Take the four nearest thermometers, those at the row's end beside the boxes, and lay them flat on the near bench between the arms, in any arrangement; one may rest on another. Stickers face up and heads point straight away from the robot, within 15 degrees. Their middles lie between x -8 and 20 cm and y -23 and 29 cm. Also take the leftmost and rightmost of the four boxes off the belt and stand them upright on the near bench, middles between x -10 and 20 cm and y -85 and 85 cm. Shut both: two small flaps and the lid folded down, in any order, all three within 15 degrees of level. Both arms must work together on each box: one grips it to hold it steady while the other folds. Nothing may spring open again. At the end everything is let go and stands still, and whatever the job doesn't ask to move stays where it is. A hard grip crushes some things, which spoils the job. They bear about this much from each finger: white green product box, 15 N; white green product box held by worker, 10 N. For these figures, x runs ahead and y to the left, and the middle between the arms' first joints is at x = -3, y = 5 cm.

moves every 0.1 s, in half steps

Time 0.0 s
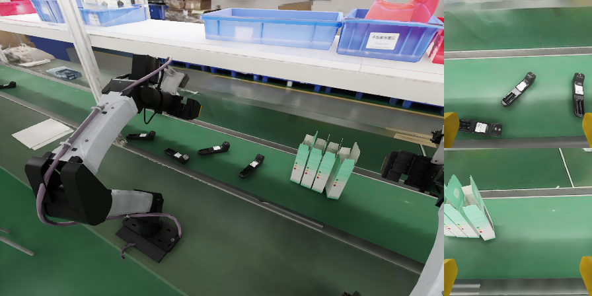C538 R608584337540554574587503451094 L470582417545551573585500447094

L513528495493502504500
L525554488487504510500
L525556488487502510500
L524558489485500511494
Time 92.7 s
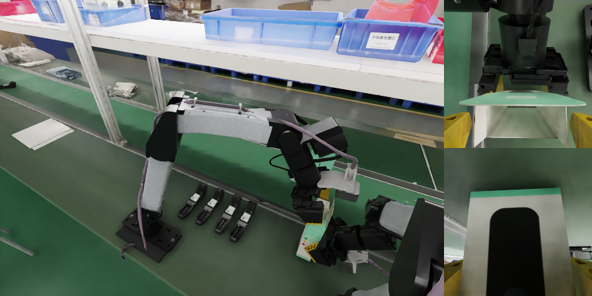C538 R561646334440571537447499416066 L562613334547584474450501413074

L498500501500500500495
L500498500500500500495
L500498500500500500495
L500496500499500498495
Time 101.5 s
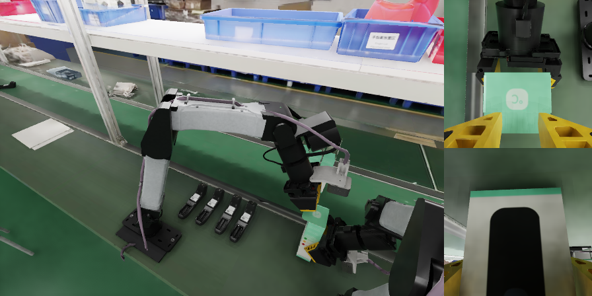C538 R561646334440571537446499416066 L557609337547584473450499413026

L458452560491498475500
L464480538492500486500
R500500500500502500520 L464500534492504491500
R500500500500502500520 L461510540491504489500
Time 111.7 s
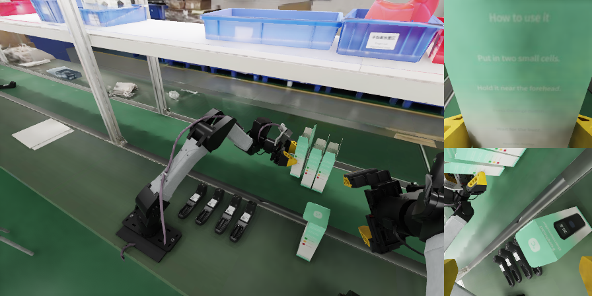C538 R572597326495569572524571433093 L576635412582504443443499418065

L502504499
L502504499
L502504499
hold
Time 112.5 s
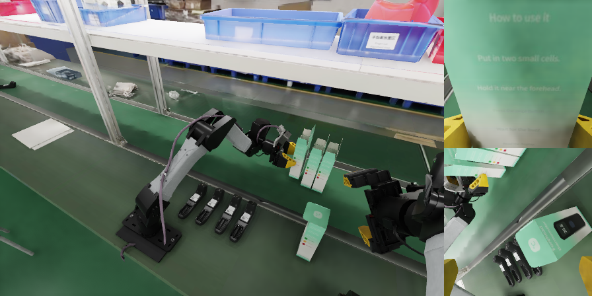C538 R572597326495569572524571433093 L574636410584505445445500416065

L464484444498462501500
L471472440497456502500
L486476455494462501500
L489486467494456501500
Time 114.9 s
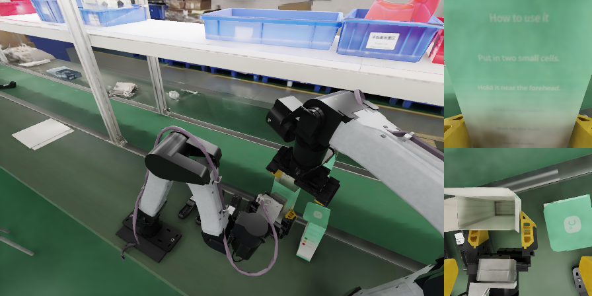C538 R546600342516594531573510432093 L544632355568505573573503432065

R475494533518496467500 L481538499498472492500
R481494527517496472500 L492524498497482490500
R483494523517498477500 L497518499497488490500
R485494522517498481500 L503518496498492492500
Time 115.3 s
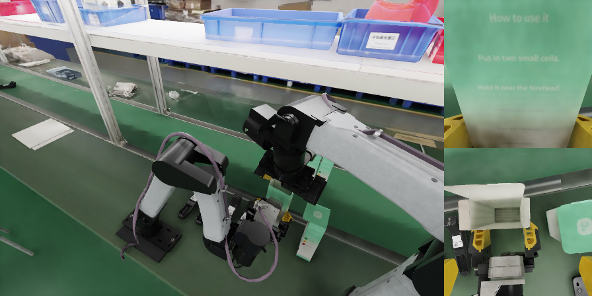C538 R540601344525590535577503437093 L541637356560504580580502439065

R487496521516498484500 L504516495497494495500
R488496520515498485500 L506518494498494497500
R488500520512498484500 L506516494497494495500
R487504518509498483500 L506516494499494494500
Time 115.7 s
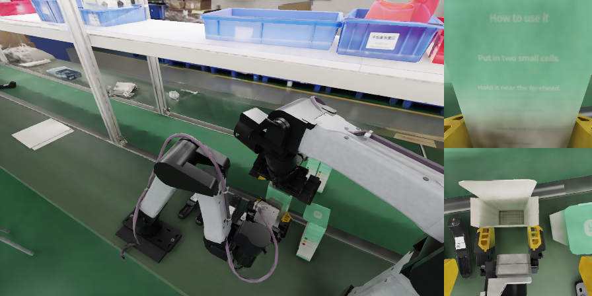C538 R537601345528588539579502439093 L541638356560504580580502440065

R487504518510498485500 L506518494499496494500
R492500518509498488500 L506516494
R498496517510500490500 L505514493
R500496516509500491500 L506512494
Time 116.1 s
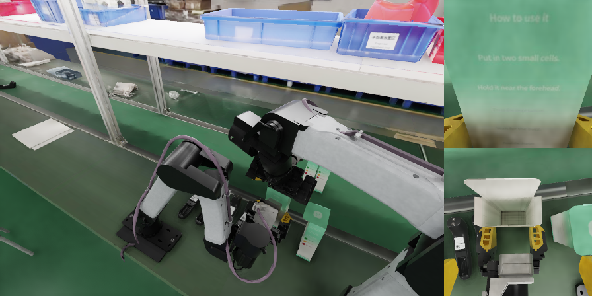C538 R536602345529587540580500440093 L541638356560504580580500440065

R499496514509500492500 L506512494
R499498514509500492500 L503510496
R499498514509500491500 L501504497
R503500510505502493500
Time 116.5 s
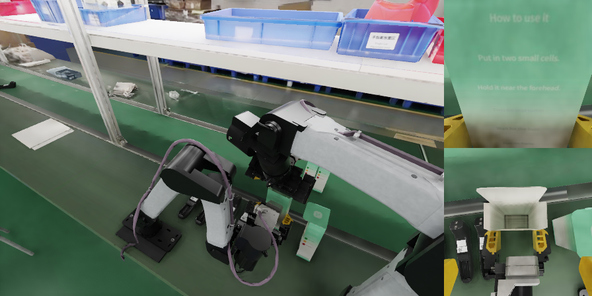C538 R536601346530586542580501440093 L542640355559503581581500441065

R501500506503502494500
hold
hold
hold
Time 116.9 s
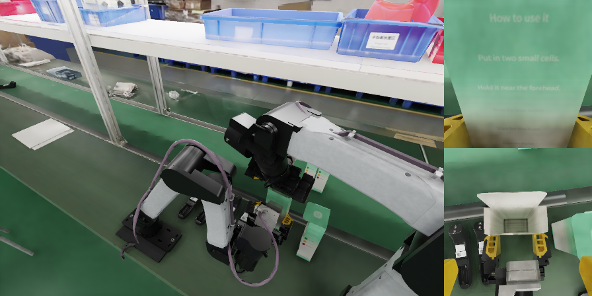C538 R536601347533584543580500439093 L542640355558503581581499442065

hold
hold
R512516521
R523532545
R526532538497496499500
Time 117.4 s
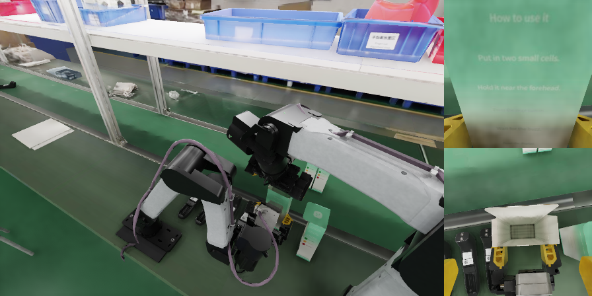C538 R537603352532583545578503438093 L542640355558503581581499442065

R528552526491494496500
R522568520492492498500
R519558510492492498500
R512532498490492499495
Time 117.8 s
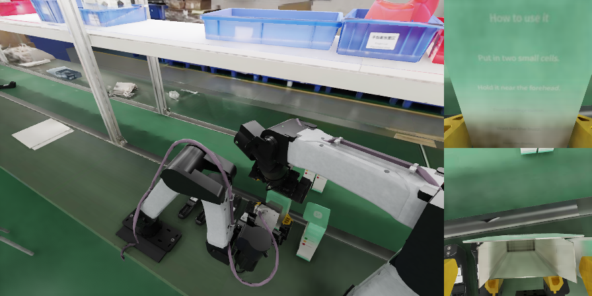C538 R541612356534583544579500438092 L542640355558503581581499442065

R504510495494494501495
R501504497496496505495
R501504497496496505495
R501504497496496505495
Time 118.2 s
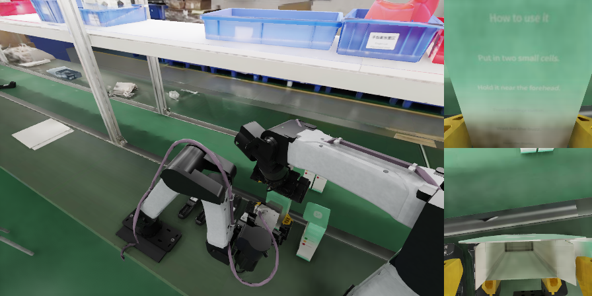C538 R541613356534583544579500439085 L542640355558503581581499442065

R501504497497496504495
R501502497497498504495
R501498497499498503495
R501496497501498502495
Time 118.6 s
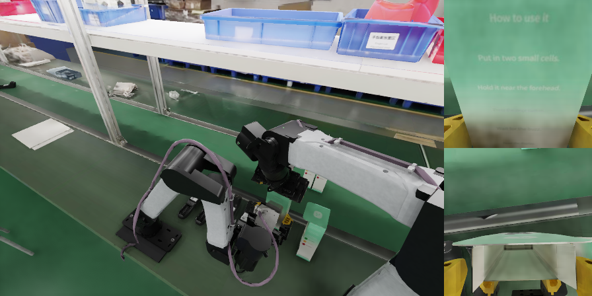C538 R541614356533584543580499440078 L542640355558503581581499442065

R501494497501500502495
R502496499501500502495
R500498500500500500495
R500498500500500500495
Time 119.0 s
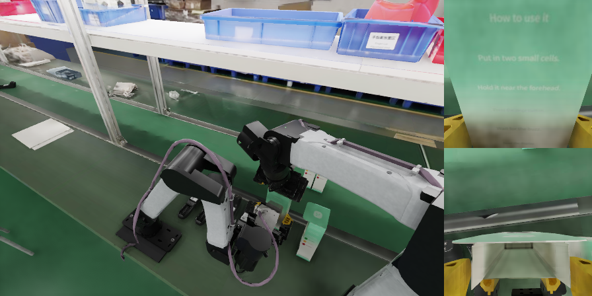C538 R541613355532584543580500440070 L542640355558503581581499442065

R500498500500500500495
R500498500500500500495
R500498500500500500495
R500498500500500500495
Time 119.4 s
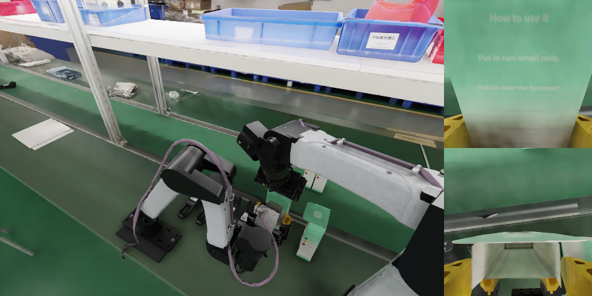C538 R541613355532584543580500440063 L542640355558503581581499442065

R500498500500500500495
R500498500500500500495
R500498500500500500495
R500498500500500500495
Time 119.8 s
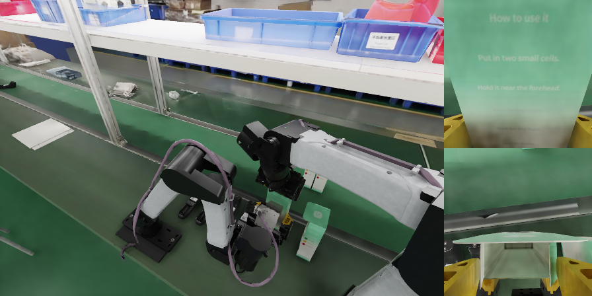C538 R541613355532585543580500440056 L542640355559503581581499441065

R500498500500500500495
R500498500500500500495
R500498500502500499495
R499498503502500499495
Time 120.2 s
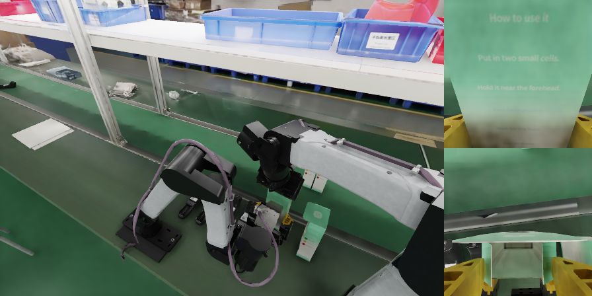C538 R541614355532585543580500440049 L542640355559503581581499441065

R499498503502500499495
R499498503502500499495
R499498503502500499495
R499498503502500499495
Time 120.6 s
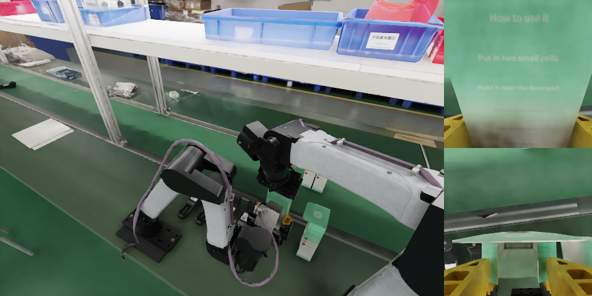C538 R541614355532585543580500440041 L542640355559503581581499441065

R499498503502500499495
R501498502502502499495
R501498502502502499495
R501498502500502500495
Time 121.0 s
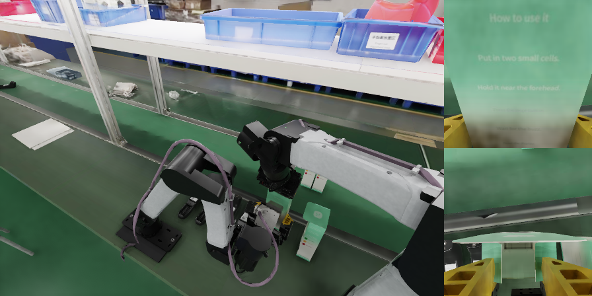C538 R541613355532585543580500440035 L542640355559503581581499441065

R501498502500502500495
R501500502500500500495
R500504500500500500495
hold
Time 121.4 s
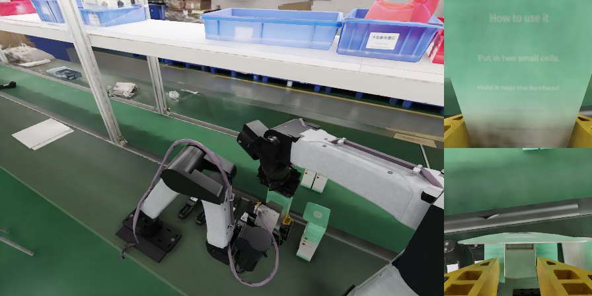C538 R541613356532584543580500440027 L542640355559503581581499441065

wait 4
R502492499
R502480499
R500440500
R498404505
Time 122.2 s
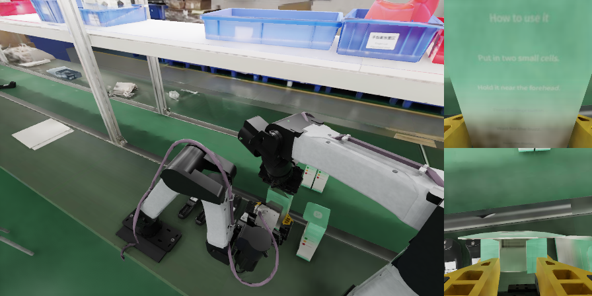C538 R542607354533585542580499440027 L542640355559503581581499441065

R511410533
R525440553
R532472549
R527516540491494496500
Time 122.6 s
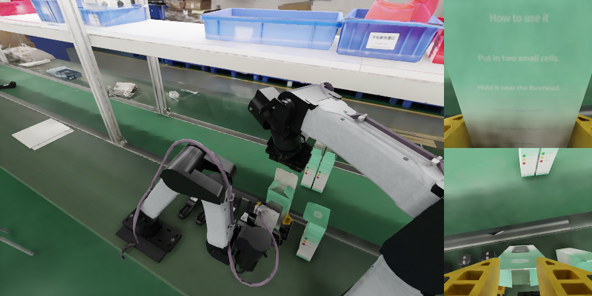C538 R546596362533583545578503438027 L542640355559503581581499441065

R521550537492492498500
R512554525491492500500
R496550489486492499500
R475538468488492500500
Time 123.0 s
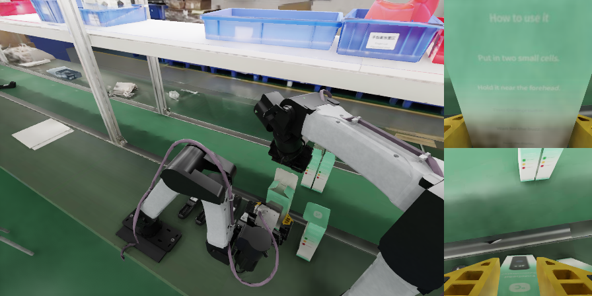C538 R549602365534583544579500439027 L542640355559503581581499441065

R465528458492494502500
R458514450
R464512449
R472516454
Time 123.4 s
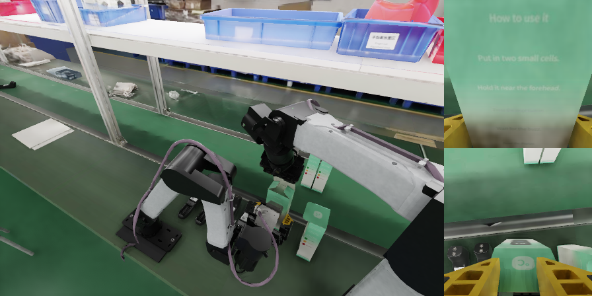C538 R542605358532584544582499442027 L542640355559503581581499441065

R482524464501506502500
R491528471500506500500
R497526483
R501522493
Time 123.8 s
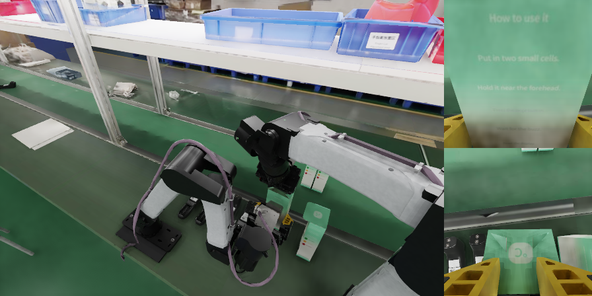C538 R540609355533584542581498441027 L542640355559503581581499441065

R503516498
R505514497
R505510497
R505508497
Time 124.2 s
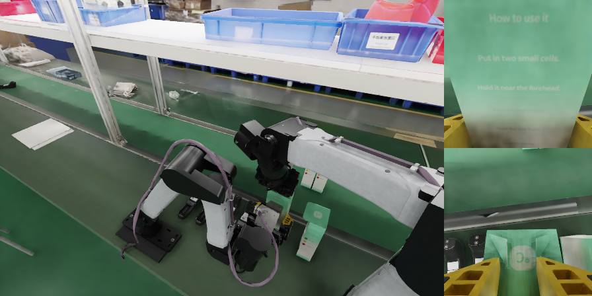C538 R540612355533584543580499440027 L542640355559503581581499441065

R505506497
R505506497
R504506495
R504506495
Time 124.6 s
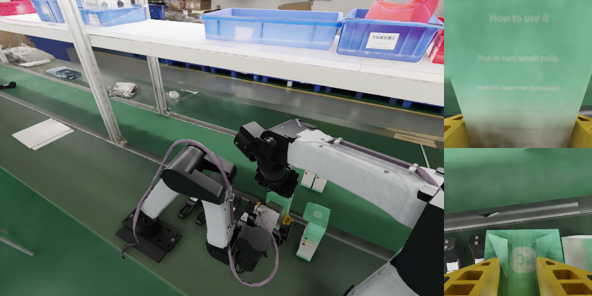C538 R540613355532584543580499440027 L542640355559503581581499441065

R504506495
R505506497
R505506497
R504506495
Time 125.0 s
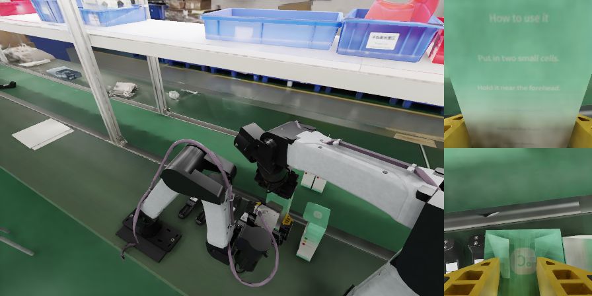C538 R540614355532584543580500440027 L542640355559503581581499441065

R504506495
R504506495
R505506497
R504506495
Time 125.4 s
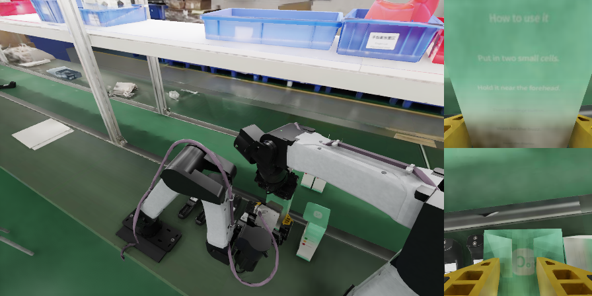C538 R540615355533584543580499440027 L542640355559503581581499441065

R504504495
R504504495
R504504495
R505506497
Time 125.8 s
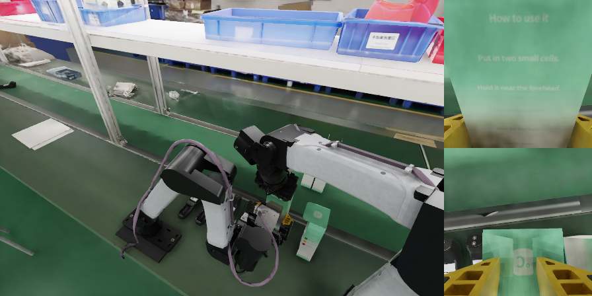C538 R540616355533584543580499440027 L542640355559503581581499441065

R504506495
R504506495
R504504495
R505504497
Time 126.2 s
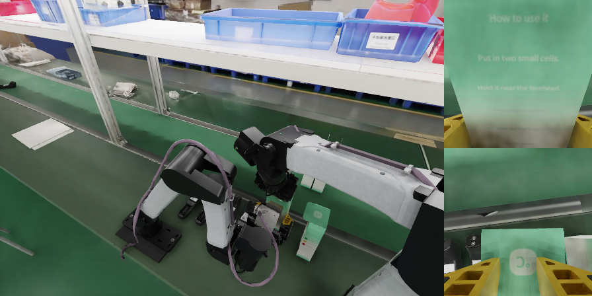C538 R540616355533584543580499440027 L542640355559503581581499441065

R505504497
R503504498
R503504496
R504504495
R505504497
R505504497
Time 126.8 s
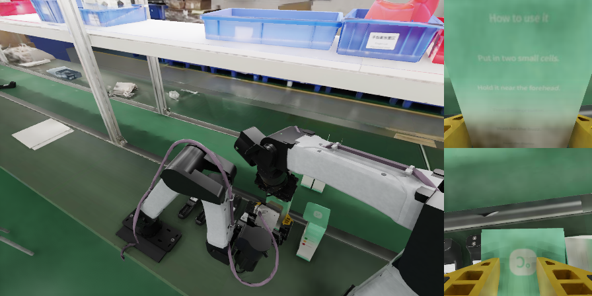C538 R540616355532584544580500440027 L542640355559503581581499441065

R503504496
R503504496
R503504498
R503504498
R503504498
R502502499
R502502499
hold
R502472495
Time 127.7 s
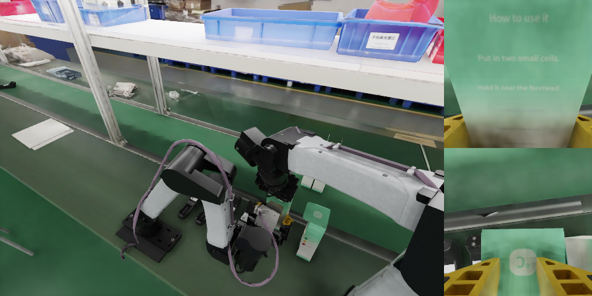C538 R540616354533584543580500440027 L542640355559503581581500441065

R501442493
R495424496
R500420496513494511500
R518430479515490510500
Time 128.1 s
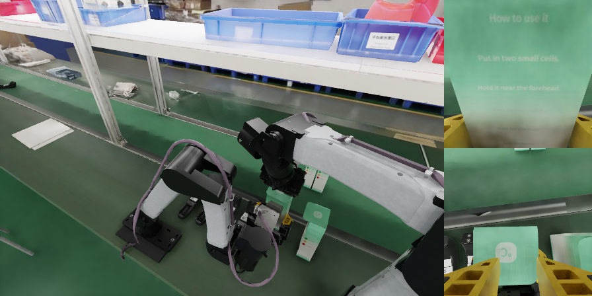C538 R543608352533584542580498441027 L541640355558503581581500442065

R531430462515486510500
R542442449514482508533 L500500500498500501521
R547460444511478508533 L500500500498500501521
R548472443509474504516 L502496499498500497510
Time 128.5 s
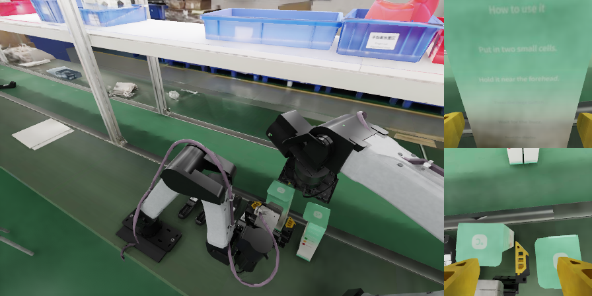C538 R552599343528581551583506445059 L541641355558504581581501442085

R527480462506478503500 L503490498
R503488485502482503500 L490488483499500503500
R487498501498486501500 L477486467501500511500
R485502506497490502500 L468462451496500505500
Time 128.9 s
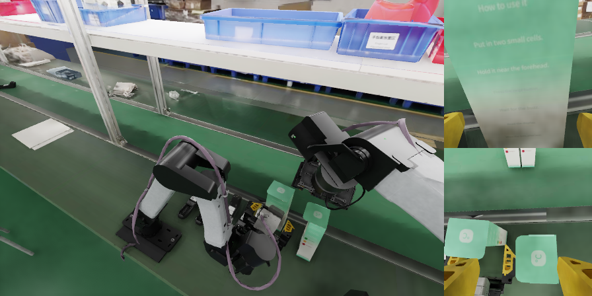C538 R556597339525580555586508450059 L539642352558508581579516441085

R485500506499492503500 L468448451491498496500
R485498506500494504500 L474440457481496478500
R489498504 L491452471475494464500
R492498502 L495462475476494461500
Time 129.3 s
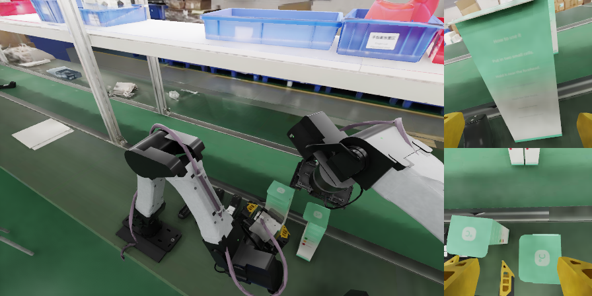C538 R555598339523581555587508452059 L534635346557513581578523441085

R495496503 L494468481483494473500
R497496502 L493466479486496478500
R498496501 L499470478485498477500
R498496501 L498478480488498479500
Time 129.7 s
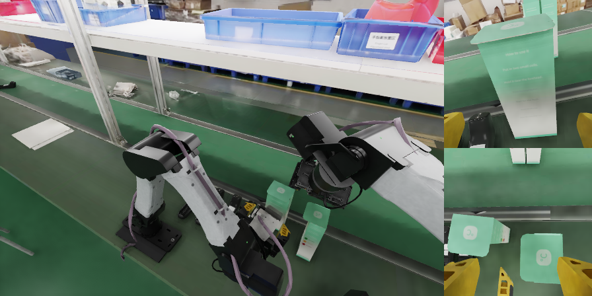C538 R555598339522581554587508452059 L532631344556514582580518442085

R501496502 L497484483492498486500
R501496502 L498488485493500488500
R500496500 L500494484493500492500
R500496500 L497500486
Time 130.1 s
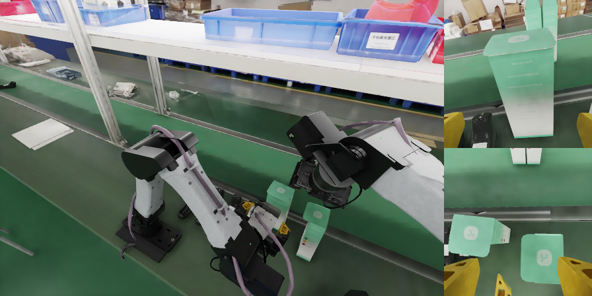C538 R555598340522581555587509452059 L531627342556514582580514442085

R500496500 L500502488
R500496500 L504512491
R500496500 L502514495
L502514495
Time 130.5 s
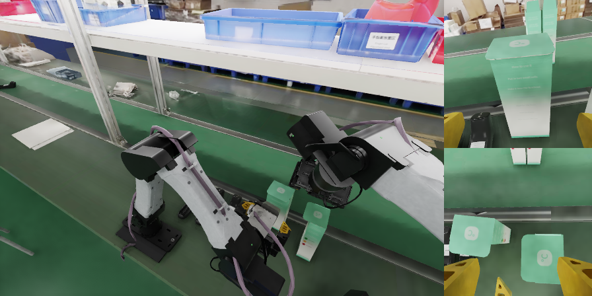C538 R555597340522581555587509452059 L531626342556514581581511442085

L502514495
L503512496
L501506497
hold
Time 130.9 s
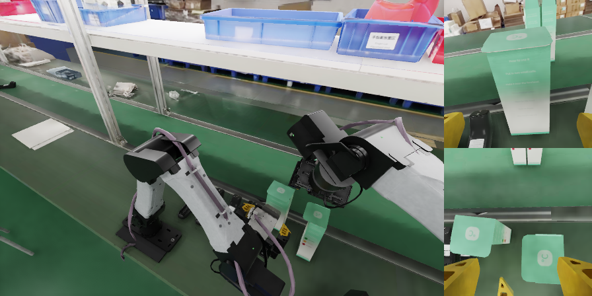C538 R555597340522581555587509452059 L531628341556515581581512442085

hold
hold
hold
hold
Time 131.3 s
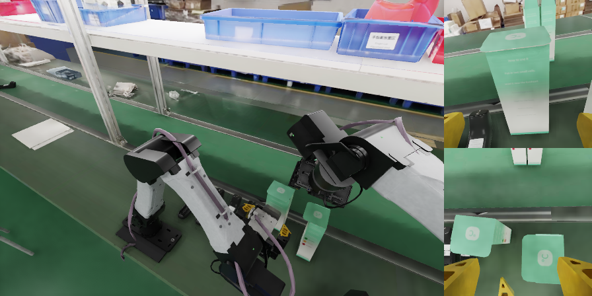C538 R554597340522581555587509452059 L531628341556515581581512442085

hold
hold
hold
hold
